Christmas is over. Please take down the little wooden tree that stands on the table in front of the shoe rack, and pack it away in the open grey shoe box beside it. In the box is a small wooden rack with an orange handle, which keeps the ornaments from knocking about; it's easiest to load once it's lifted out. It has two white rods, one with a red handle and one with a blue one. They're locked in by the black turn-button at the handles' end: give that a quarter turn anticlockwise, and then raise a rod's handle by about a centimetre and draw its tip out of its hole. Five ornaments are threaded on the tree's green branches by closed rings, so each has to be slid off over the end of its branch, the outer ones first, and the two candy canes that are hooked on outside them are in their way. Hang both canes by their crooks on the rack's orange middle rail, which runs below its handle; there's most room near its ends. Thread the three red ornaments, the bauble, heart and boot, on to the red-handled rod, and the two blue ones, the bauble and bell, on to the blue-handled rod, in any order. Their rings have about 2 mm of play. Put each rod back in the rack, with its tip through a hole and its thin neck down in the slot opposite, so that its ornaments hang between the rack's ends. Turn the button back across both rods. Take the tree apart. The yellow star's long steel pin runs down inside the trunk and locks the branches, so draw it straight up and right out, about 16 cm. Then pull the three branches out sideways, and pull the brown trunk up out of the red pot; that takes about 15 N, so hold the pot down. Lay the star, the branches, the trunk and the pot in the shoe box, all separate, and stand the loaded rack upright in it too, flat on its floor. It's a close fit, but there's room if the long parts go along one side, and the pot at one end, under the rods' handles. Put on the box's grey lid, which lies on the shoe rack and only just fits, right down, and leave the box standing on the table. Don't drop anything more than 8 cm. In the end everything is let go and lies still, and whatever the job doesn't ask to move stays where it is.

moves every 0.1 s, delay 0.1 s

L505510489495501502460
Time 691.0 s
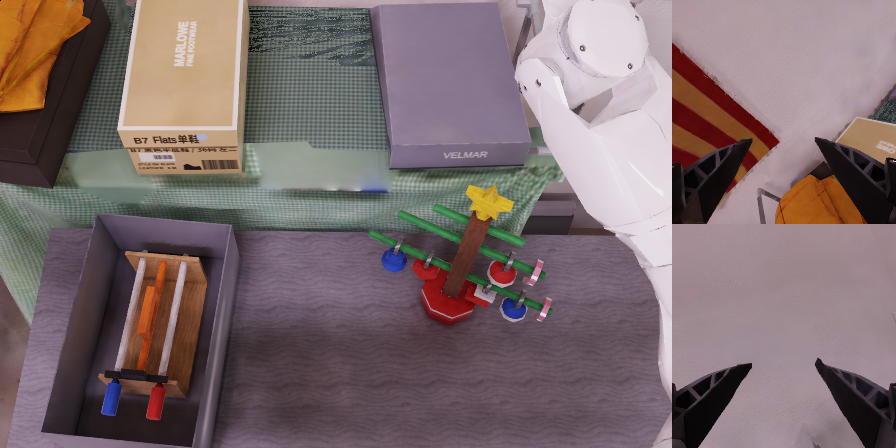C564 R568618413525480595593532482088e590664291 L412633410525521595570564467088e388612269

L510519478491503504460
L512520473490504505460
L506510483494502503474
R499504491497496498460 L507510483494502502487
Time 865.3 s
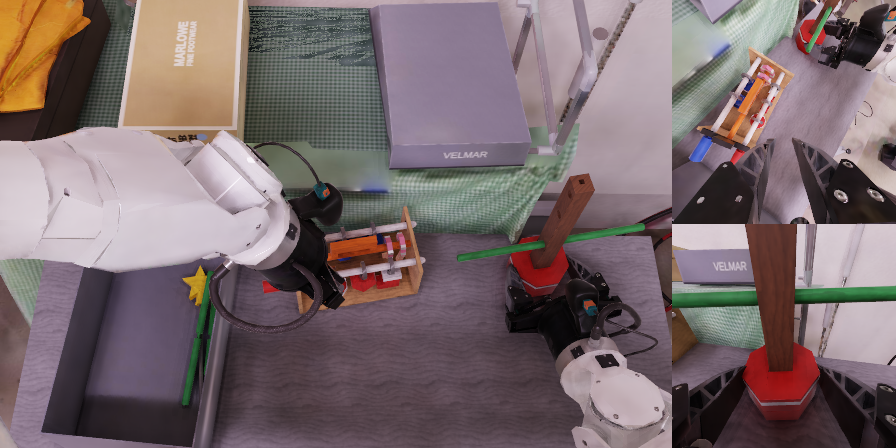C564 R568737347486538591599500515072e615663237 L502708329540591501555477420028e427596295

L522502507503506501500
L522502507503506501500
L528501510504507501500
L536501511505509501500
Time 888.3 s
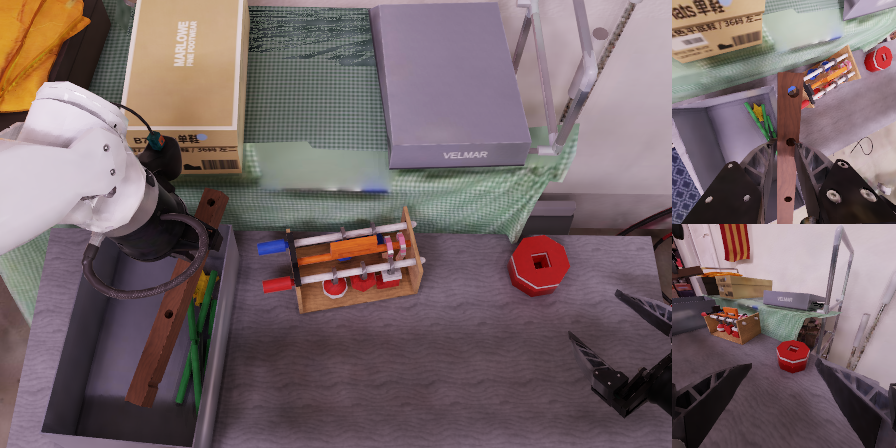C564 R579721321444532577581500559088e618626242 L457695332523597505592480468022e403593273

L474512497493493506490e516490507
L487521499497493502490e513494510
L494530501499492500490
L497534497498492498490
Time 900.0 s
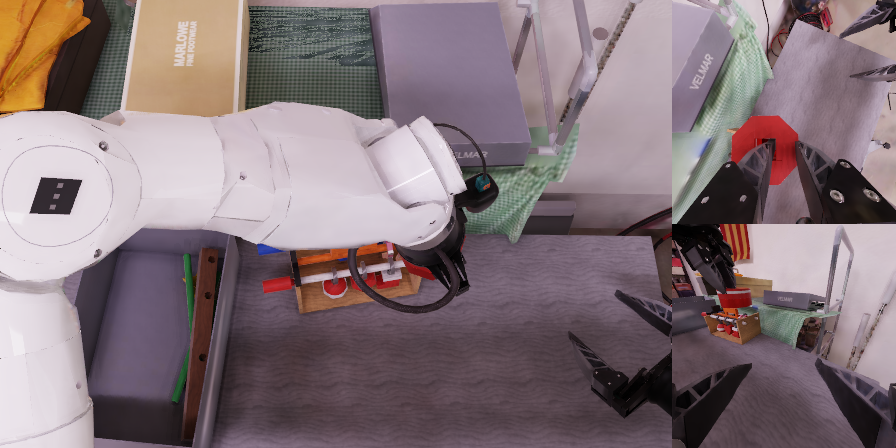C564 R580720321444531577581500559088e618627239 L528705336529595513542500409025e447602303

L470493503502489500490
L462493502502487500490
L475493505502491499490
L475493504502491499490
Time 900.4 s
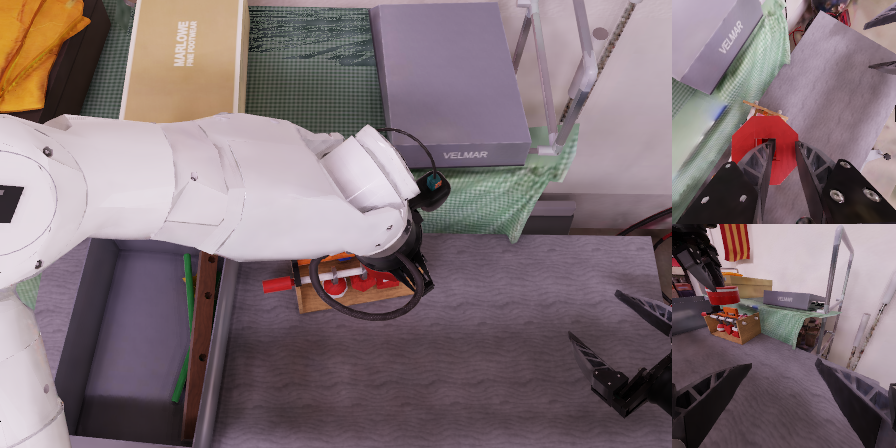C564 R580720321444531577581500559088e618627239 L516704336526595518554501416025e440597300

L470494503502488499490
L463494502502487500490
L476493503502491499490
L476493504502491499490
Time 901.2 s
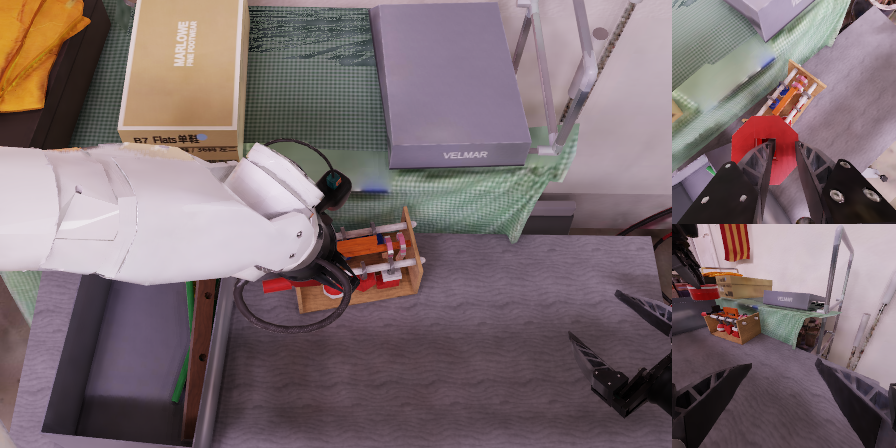C564 R580720321444531577581500559088e618627239 L492704335520595525576501435025e424593291

L469494503502488499490e484492482
L462494503502486500490e481492479
L475494504502491500490
L476494504502491499490
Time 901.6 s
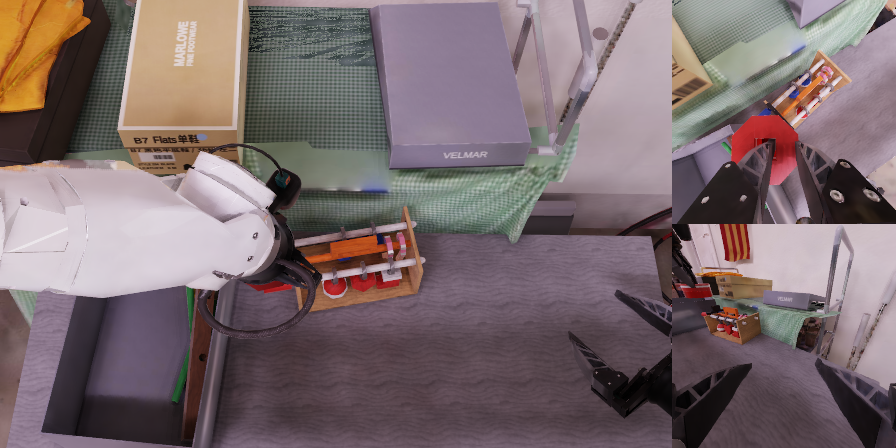C564 R580720321444531577581500559088e618627239 L480703335516595528585501447025e417592286

L469494503502489499490
L462494502502487500490
L476494503502491499490
L476494503502491499490
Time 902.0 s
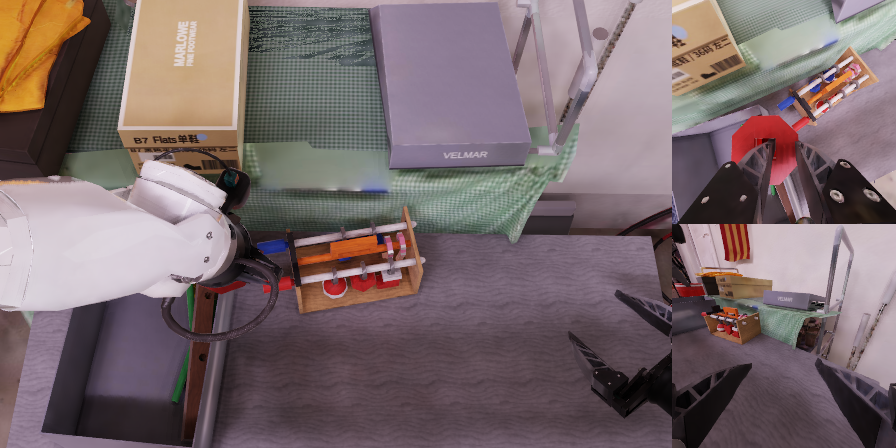C564 R580720321444531577581500559088e618627239 L468703335512595530591501460025e410592280

L469494503502489500490
L462495503502487500490
L476495503502491499490
L476495503502490499490e490499484
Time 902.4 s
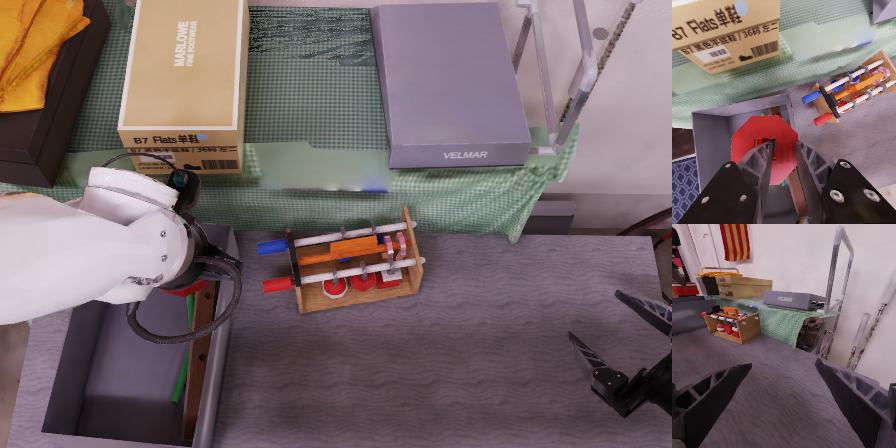C564 R580720321444531577581500559088e618627239 L456703334507595532596502473025e404593274

L469496503502488500490e489500482
L462496503502487500490
L475507507502492499490
L488516510502496500490
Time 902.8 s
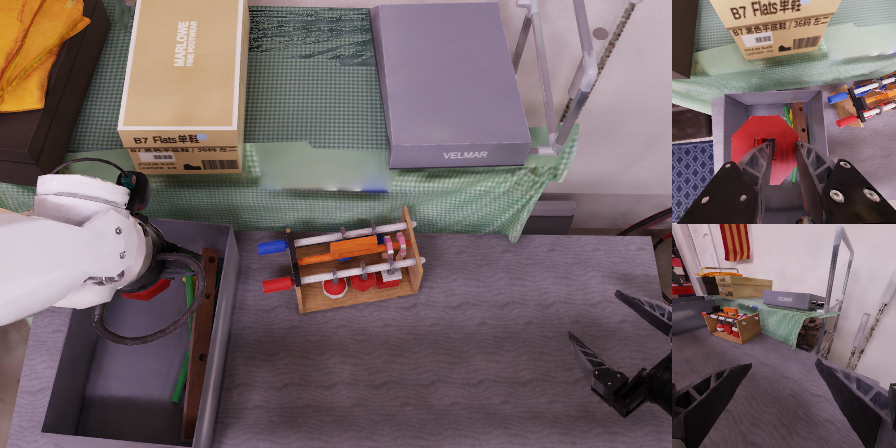C564 R580720321444531577581500559088e618627239 L445704335503594534599501487025e400594270

L494519508
L496516506
L497512507
L498510507
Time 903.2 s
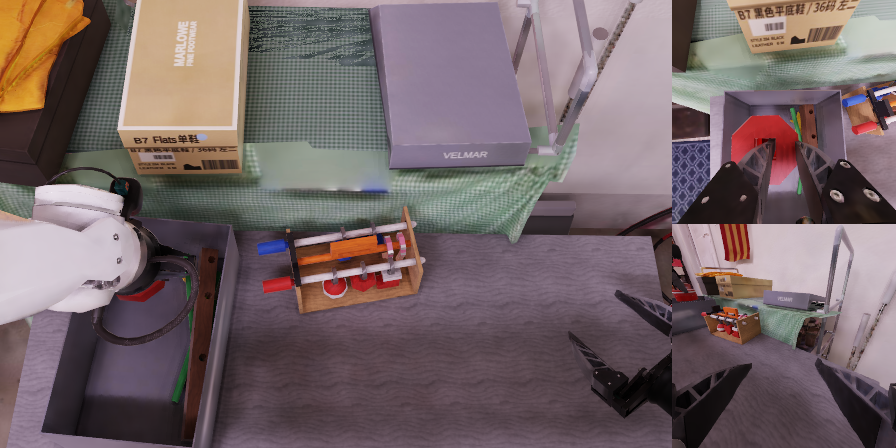C564 R580720321444531577581500559088e618627239 L443711337502594533599501489025e400597274

L499507507
L499505506
L499504506
L499505506
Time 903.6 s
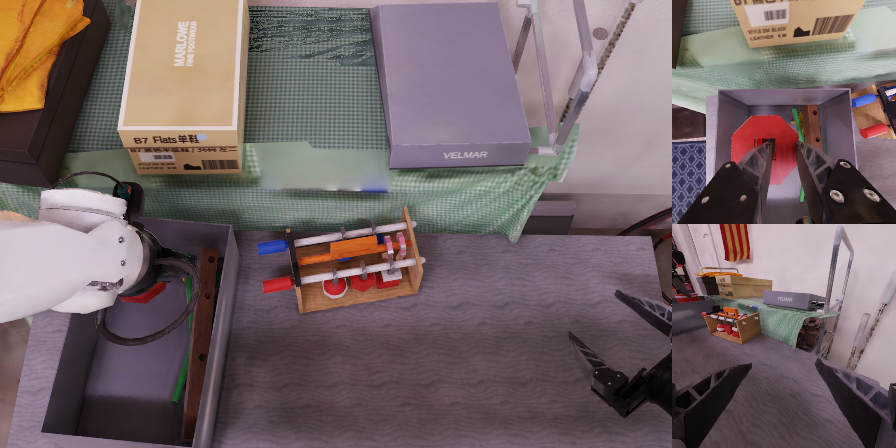C564 R580720321444531577581500559088e618627239 L443715338502594533599501489025e400599277

L499505507
L499503506
L500499505
L500497505
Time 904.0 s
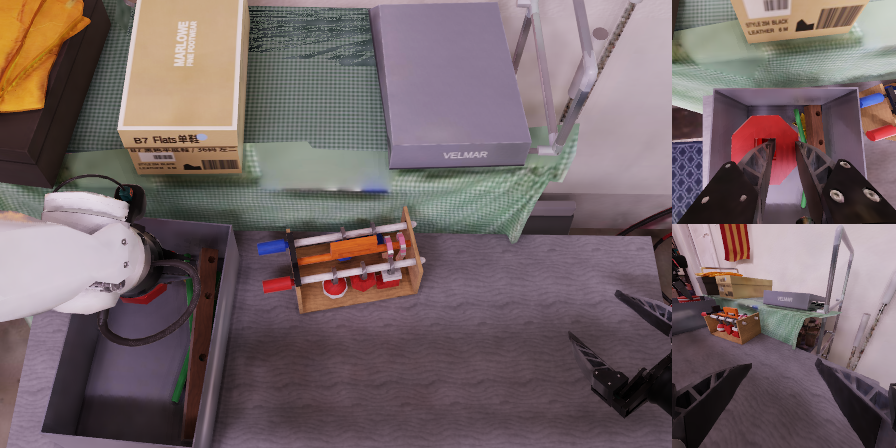C564 R580720321444531577581500559088e618627239 L442717338502594533599501489025e400600278

L500497505
L500497504
L500497504
L500498504
L499498503
L499499501
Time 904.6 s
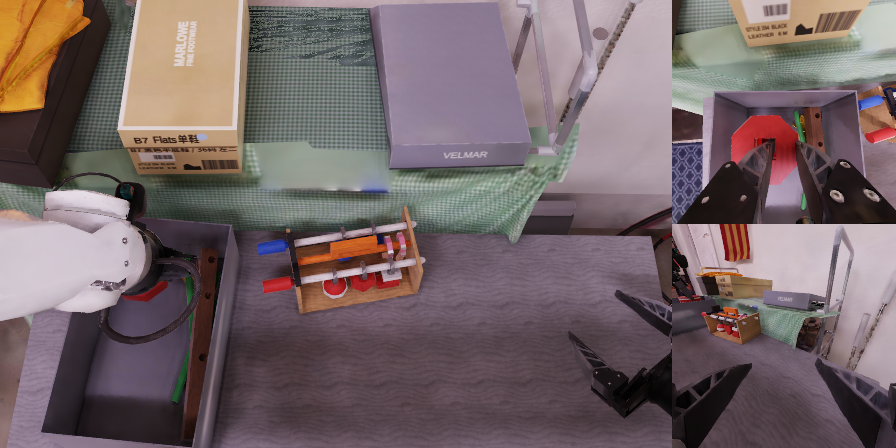C564 R580720321444531577581500559088e618627239 L443716339502594534599502489025e401600279

hold
hold
L499512504
L498523507
L498521503
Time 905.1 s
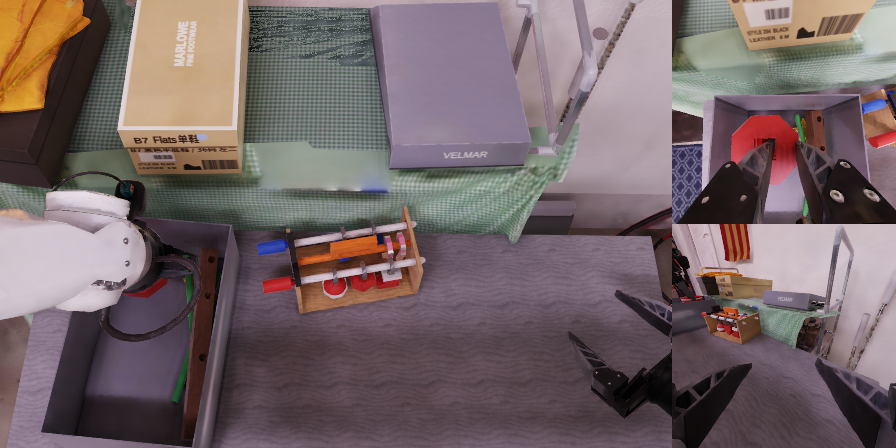C564 R580720321444531577581500559088e618627239 L442720342502594535599502489025e401602281

L499519501
L500518504
L499518504
L500513501
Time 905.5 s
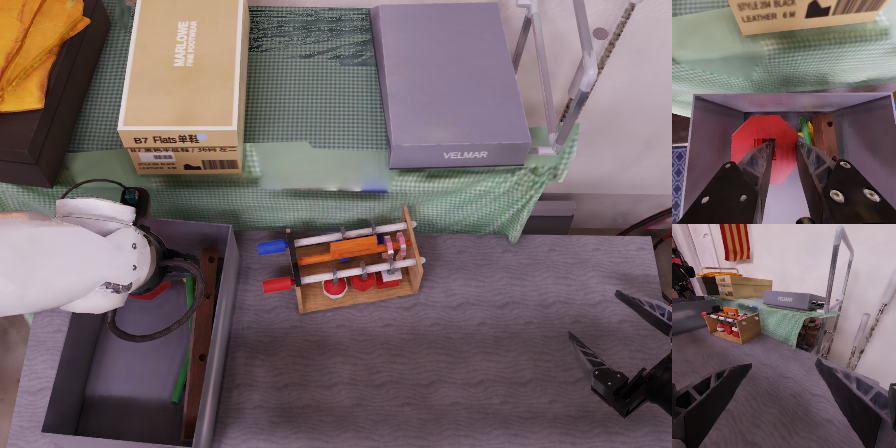C564 R580720321444531577581500559088e618627239 L441727343502594535599502489025e402605286

L500511501
L501510501
L500510501
L501506501
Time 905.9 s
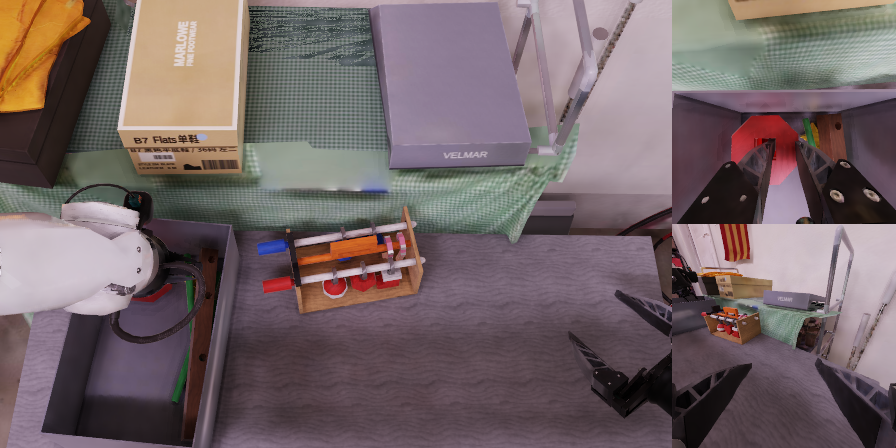C564 R580720321444531577581500559088e618627239 L441730344502594535599502489025e403608288

L501506501
L501507501
L501509501
L501507500
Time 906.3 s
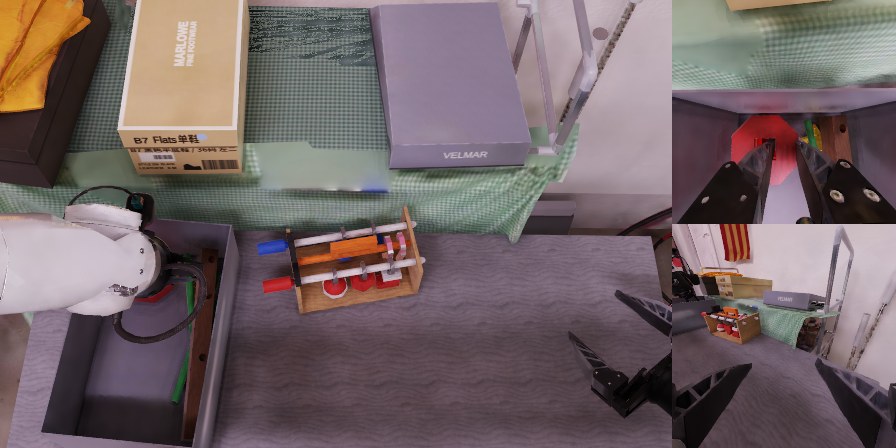C564 R580720321444531577581500559088e618627239 L441732344502594535599502489025e404609290

L501503500
hold
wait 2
L501501500499500499514
L501501499499500499509
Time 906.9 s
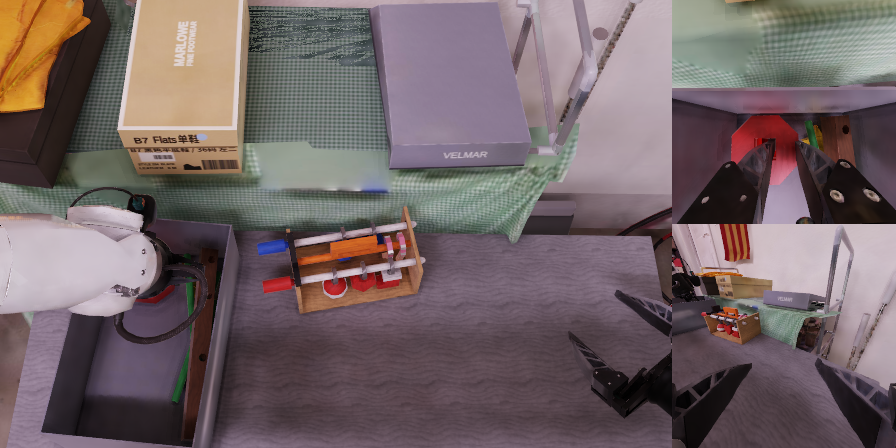C564 R580720321444531577581500559088e618627239 L441733345502594534599502489025e404610290

L500501499500500500506
L499502497
L499502497
L499502498
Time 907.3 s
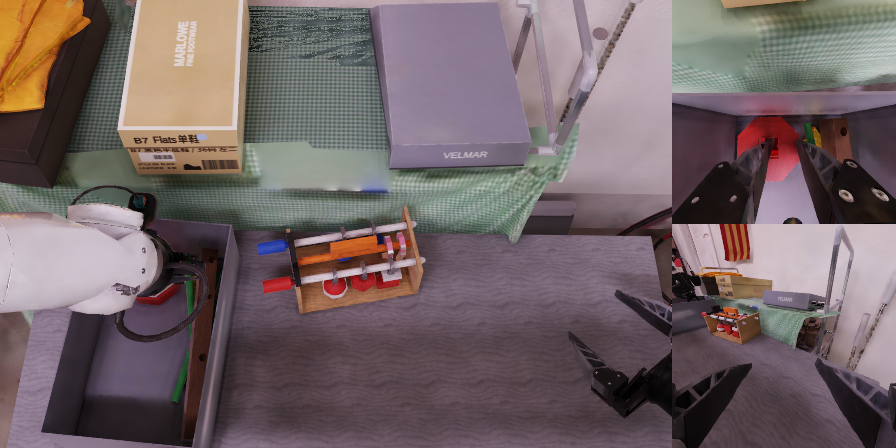C564 R580720321444531577581500559088e618627239 L442733345503594535599501489032e404608289

L500501498
L500501498
L501478497
L502455497
L503438503
L503437503
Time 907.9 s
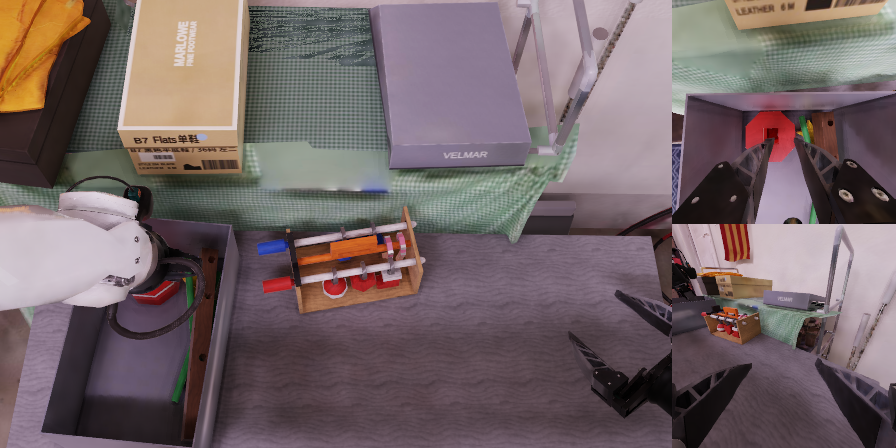C564 R580720321444531577581500559088e618627239 L442720342502595532599502488032e403603284

L509451504501504500500
L516465505500508501500
L525483505499514502500
L530495506498518503500
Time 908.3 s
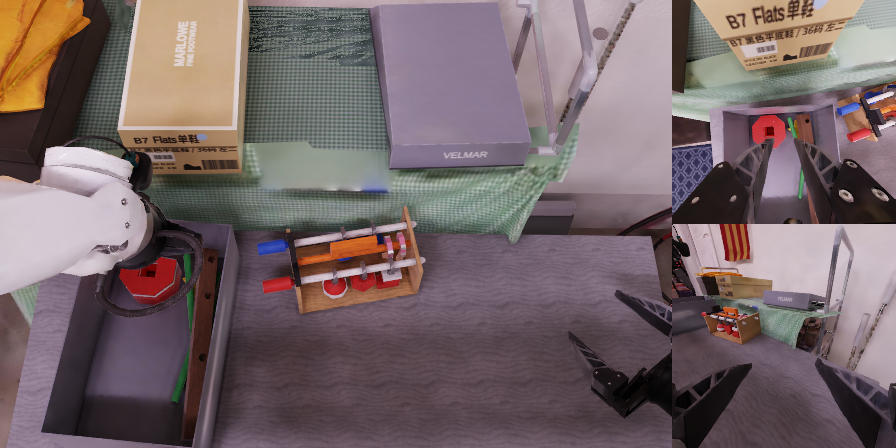C564 R580720321444531577581500559088e618627239 L448705343505595531597503478032e405596278

L532504504496519504500e527493524
L532505504496518504500e529495525
L532504505496519505500
L532505504496519504500
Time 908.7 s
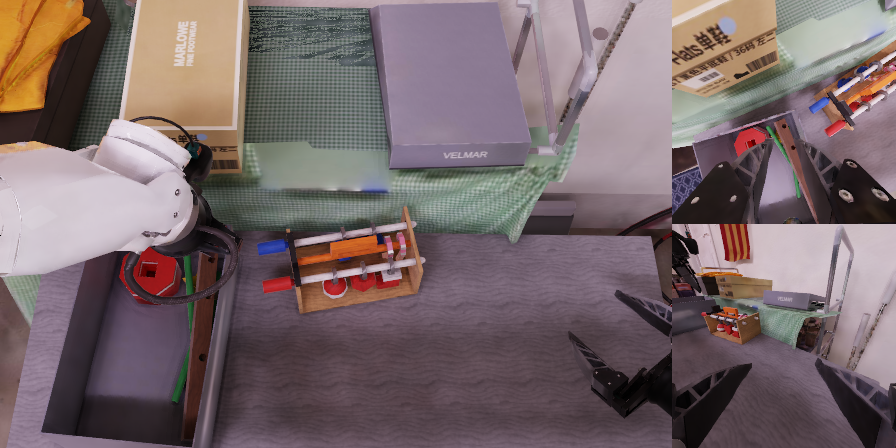C564 R580720321444531577581500559088e618627239 L461707344507597524588506452032e414594286

L533505504496519504500
L533505504496519504500
L534505505496519504500
L533505504496518504500
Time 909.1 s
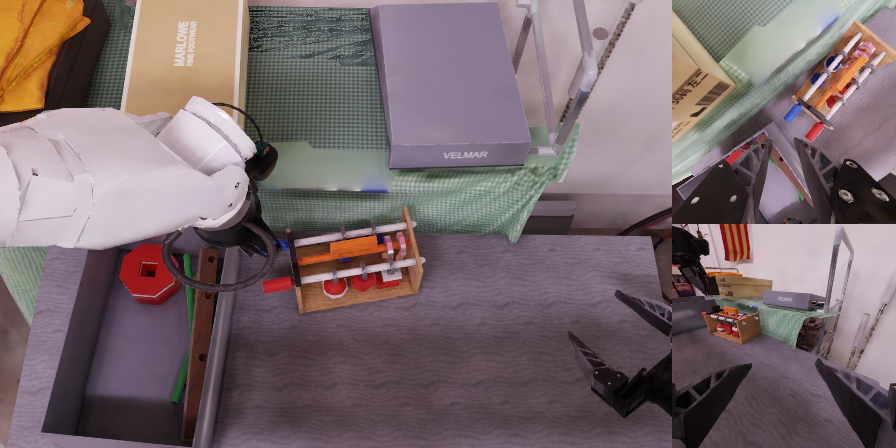C564 R580720321444531577581500559088e618627239 L474708345507598516571507430032e424595293

L533505504496518504500e535503517
L534505504496519503500e539502515
L533504504496519504500
L533504504496519505500
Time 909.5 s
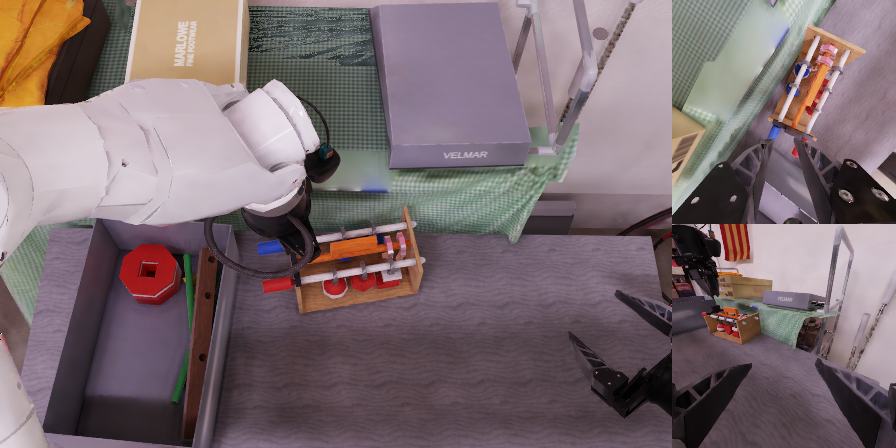C564 R580720321444531577581500559088e618627239 L487710346505600509550505414032e437597299

L531505504496517504500
L527505503497514502500e539502505
L522504502498511502500e538498500
L510500504500507503500
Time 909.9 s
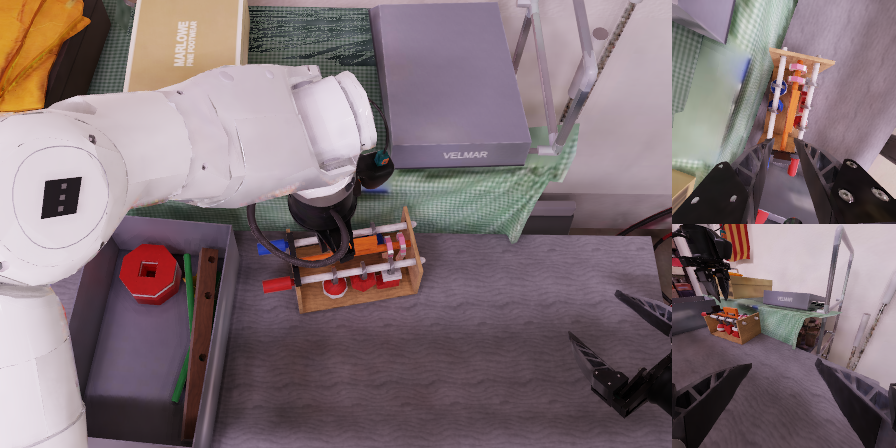C564 R580720321444531577581500559088e618627239 L497712346502600502531502405032e449600302

L510499504500506502500
L510501503499506501500
L512502501499506501500e521500498
L510502501499505501500e521498496
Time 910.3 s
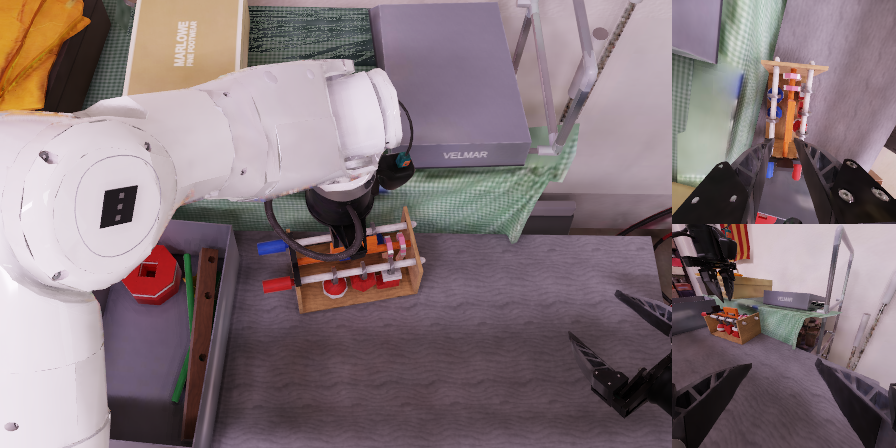C564 R580720321444531577581500559088e618627239 L501712347501600501524500403032e456600302

L507500502500505502500
L507499503500505501500
L508500502500505500500
L507501501500504500500
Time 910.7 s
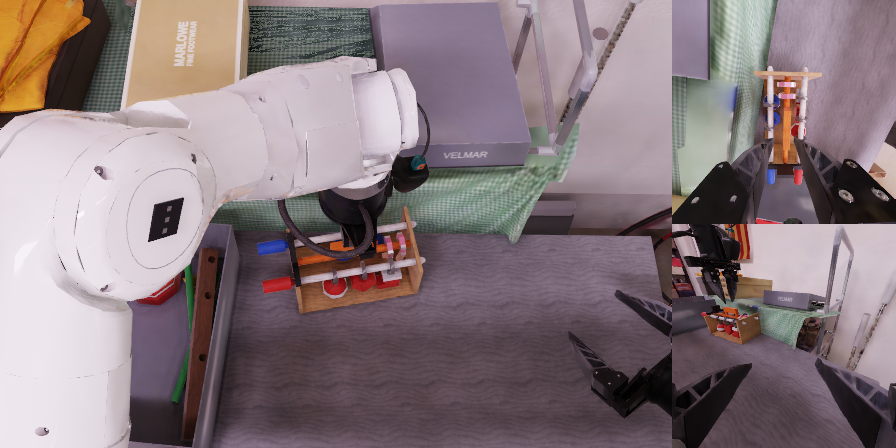C564 R580720321444531577581500559088e618627239 L504712348499600500517500402032e461600301

L504501500
L503500500
Le505499498
hold
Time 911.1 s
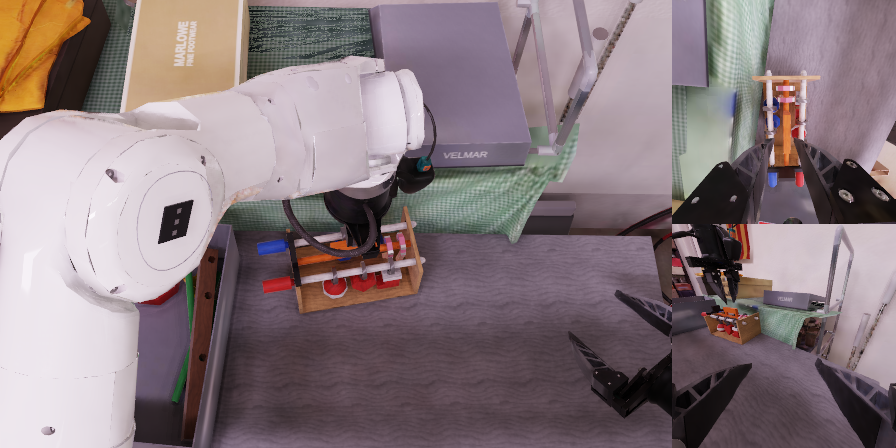C564 R580720321444531577581500559088e618627239 L505712347499600500516500401032e462601301

hold
hold
hold
hold
hold
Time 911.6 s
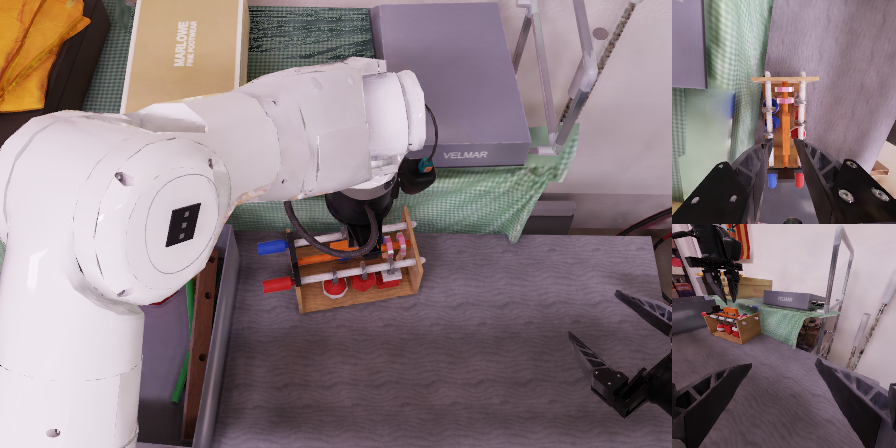C564 R580720321444531577581500559088e618627239 L505712347499600500516500401032e463601301

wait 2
L499510500
L499519499
L499523497
L500522497
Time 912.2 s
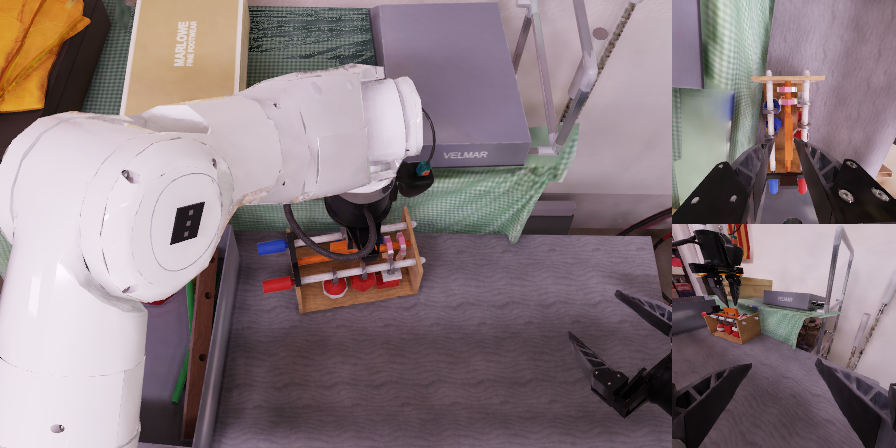C564 R580720321444531577581500559088e618627239 L505717348499600501515501401032e464603302

L500513498500500501468
L500506498500500501468
L500502499500500500481
L500502499499500500492
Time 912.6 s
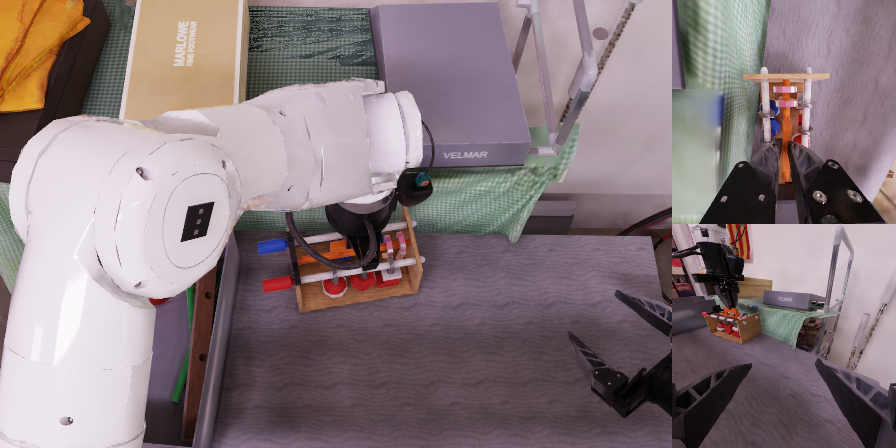C564 R580720321444531577581500559088e618627239 L505720348499600501516501401010e464605303

L500502499499500500492
L500502499500500500492
hold
hold
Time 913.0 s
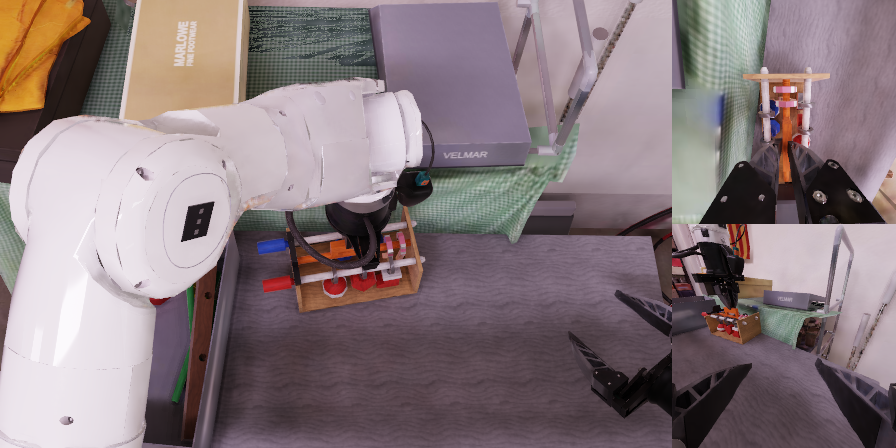C564 R580720321444531577581500559088e618627239 L505720348499600501516501401010e464605303

L500491499
L500481499
L500465498500508500492
L500456497501516500492
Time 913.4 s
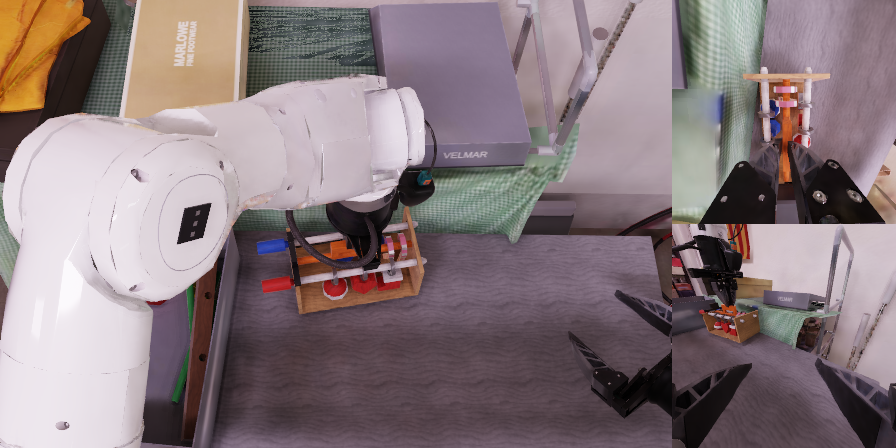C564 R580720321444531577581500559088e618627239 L505714346498600499511500401010e464601300

L501452496501518500492
L500452496501518500492
L499454496501519499492
L498455495501519499492
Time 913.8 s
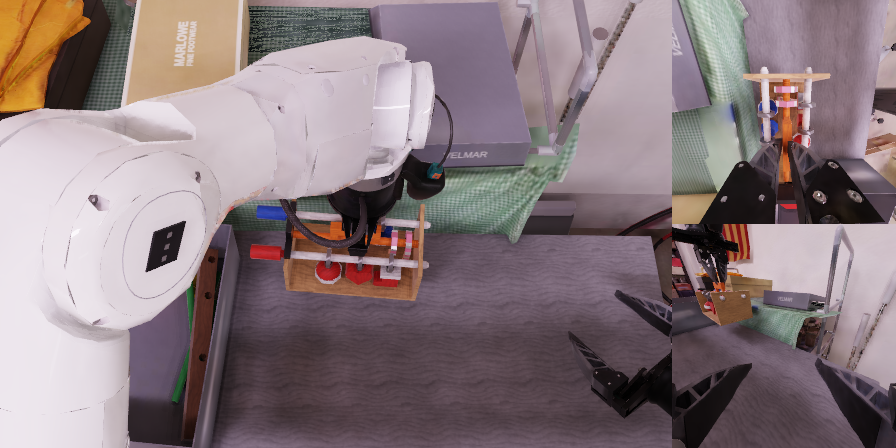C564 R580720321444531577581500559088e618627239 L505697343498600500482499402010e461591293

L486469492501519500492
L476482490501519500492
L467492487499518500492
L465495487500518499492
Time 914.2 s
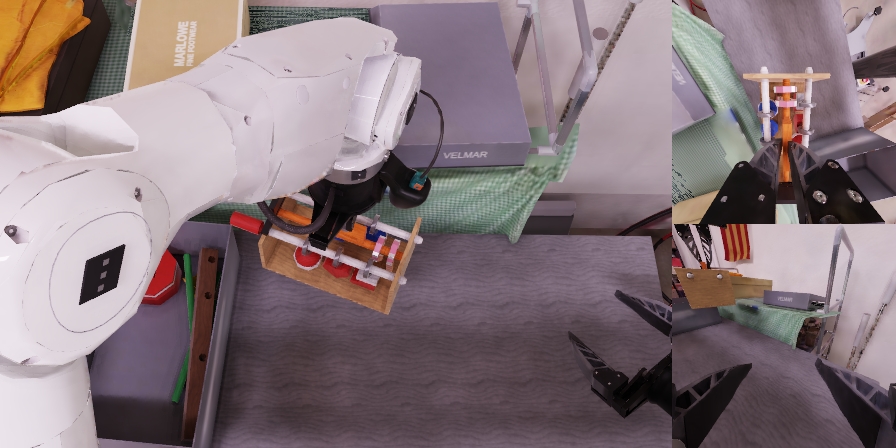C564 R580720321444531577581500559088e618627239 L497689339498600500455499411010e455584287

L477496492500510499492
L478496492500510500492
L472497490500516500492
L478497493500510500492
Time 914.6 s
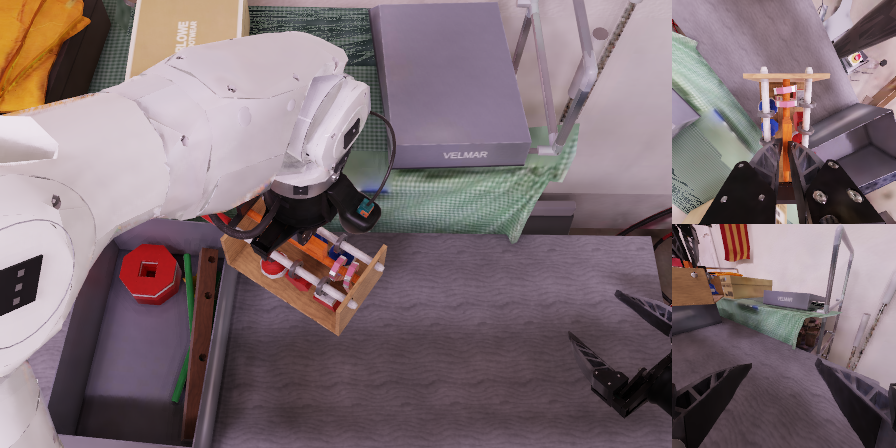C564 R580720321444531577581500559088e618627239 L486689335498600500437499422010e447581283

L478496493500510499492
L472497490500516500492
L478498492500510500492
L479497492501510499492
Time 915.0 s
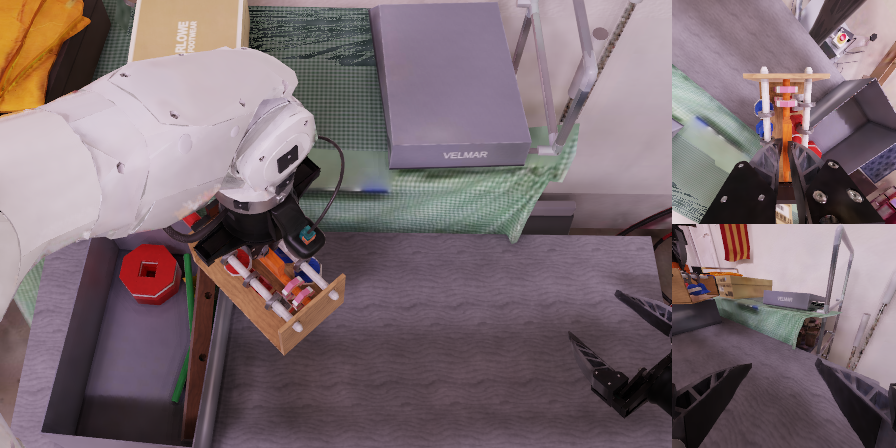C564 R580720321444531577581500559088e618627239 L477689331498600500425498433010e439579279

L472497490501516499492
L479497493500510500492
L480497493500510499492e486497487
L472498489500516500492
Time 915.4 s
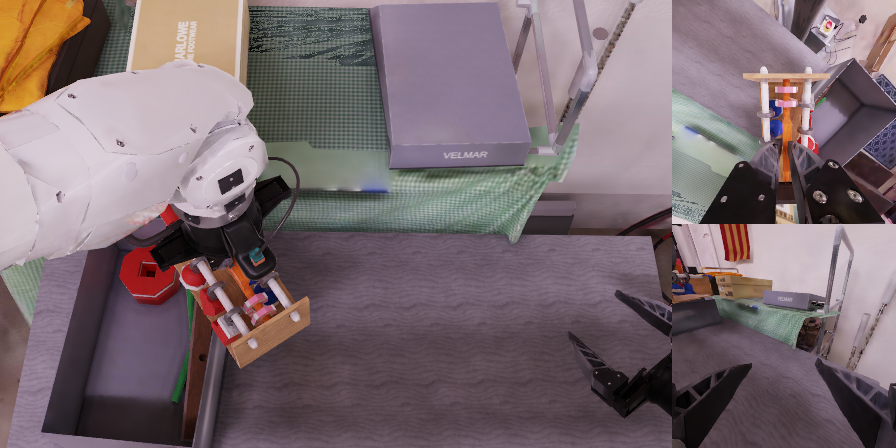C564 R580720321444531577581500559088e618627239 L468689328499600500414499450010e432578275

L478498492500510500492
L480497492500510499492
L472498490501516500492
L479498493501510499492
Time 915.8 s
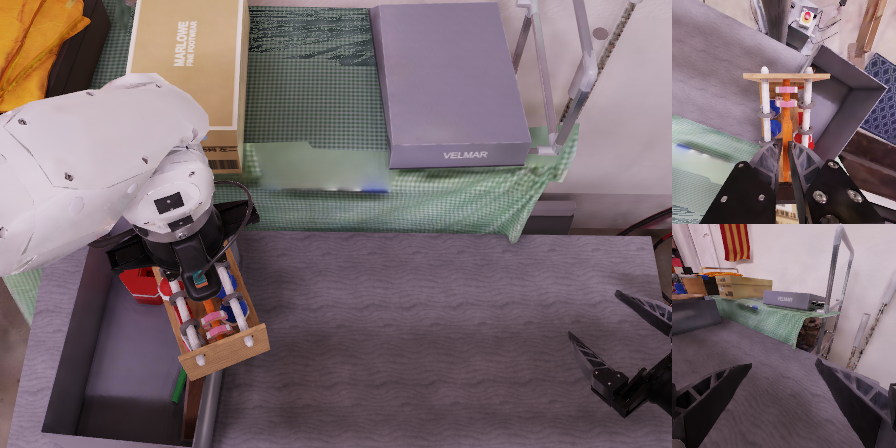C564 R580720321444531577581500559088e618627239 L457689324498600500405498469010e425578270

L481498492500510499492
L472498490500516500492
L480498493500510499492
L481498493501510498492
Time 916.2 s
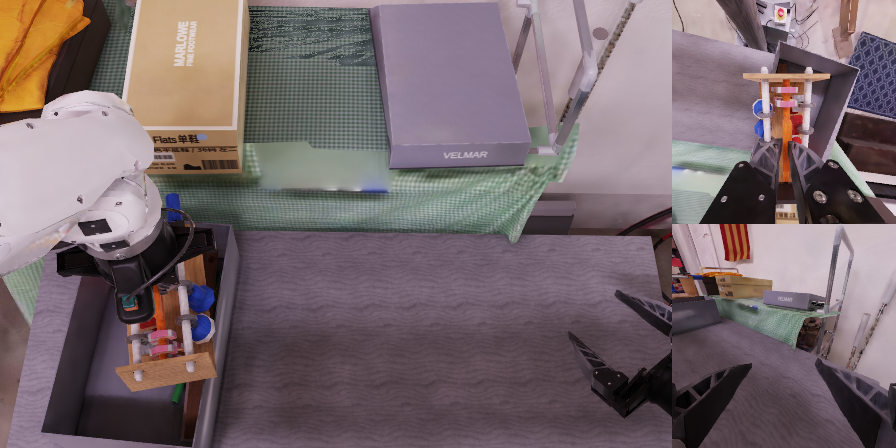C564 R580720321444531577581500559088e618627239 L449689321498600499401498484010e415580264

L473498490501516499492
L482498492500510499492
L485500494501509498492
L476503491501513500492
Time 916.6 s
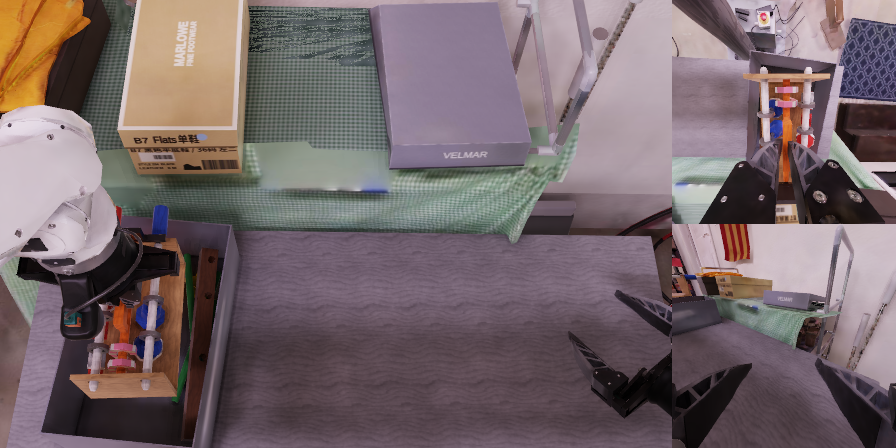C564 R580720321444531577581500559088e618627239 L440689318497600500400497504010e404586259

L483515491500508499492
L493523494501503498492
L496530494
L497532493
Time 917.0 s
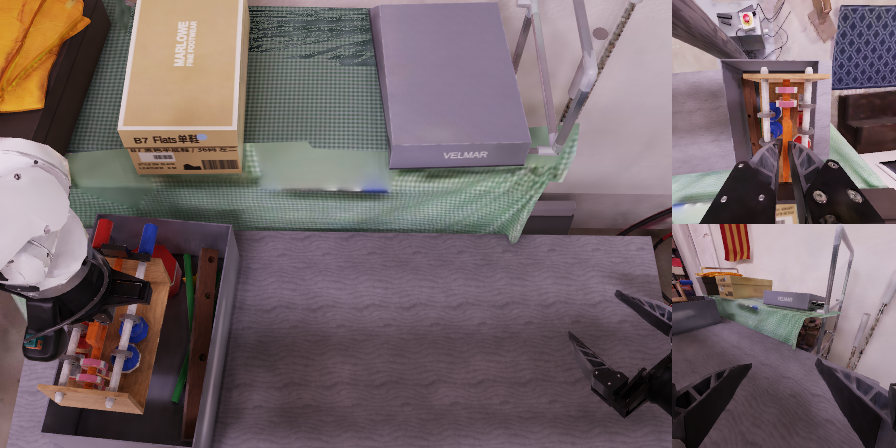C564 R580720321444531577581500559088e618627239 L434696315498600501401498512010e396593257

L498532493
L498531493
L499519495
L500516497e500504510
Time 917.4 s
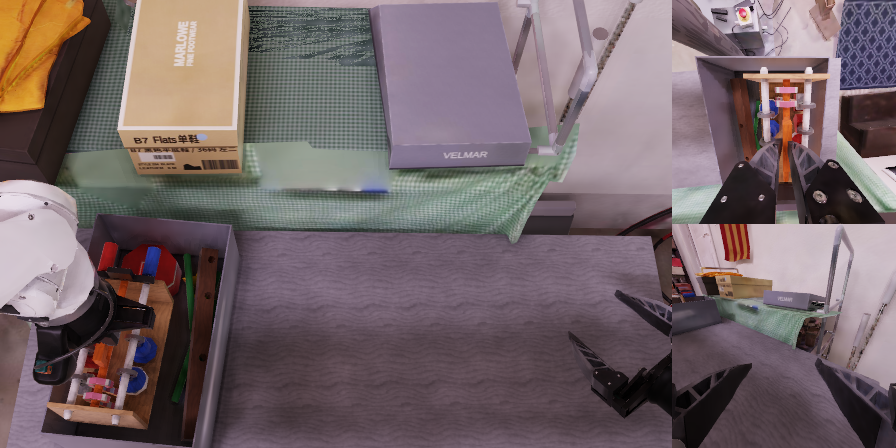C564 R580720321444531577581500559088e618627239 L433707312499600500401499512010e392599260

L500518501e501504512
L498516499
L499513499
L499511501
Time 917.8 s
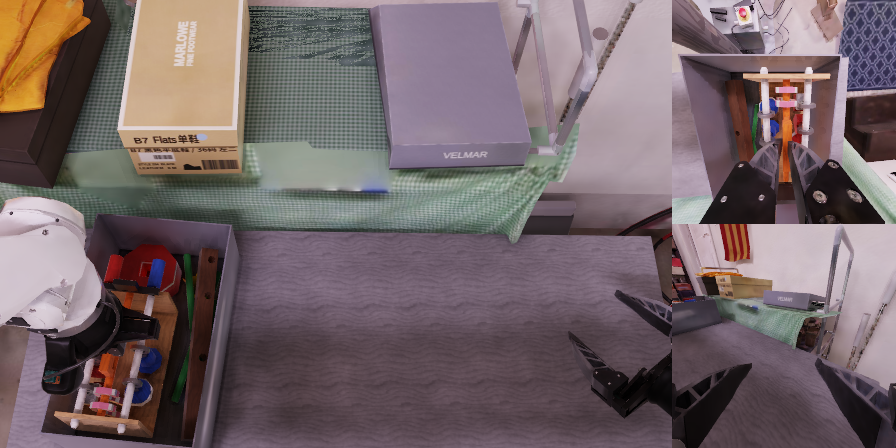C564 R580720321444531577581500559088e618627239 L433713312499600501401499512010e392601264

L499511501
L499509502
L500506501
L500506501
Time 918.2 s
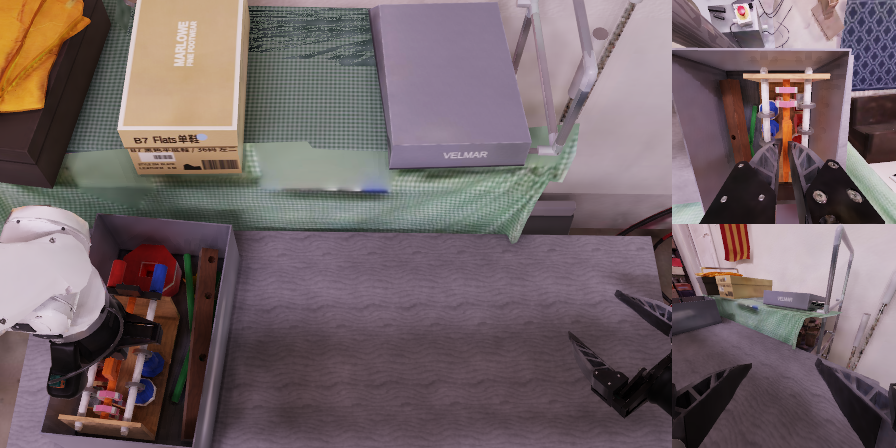C564 R580720321444531577581500559088e618627239 L433717312499600500401499512010e391603266

L499507502
L499508501
L499506501
L500503501
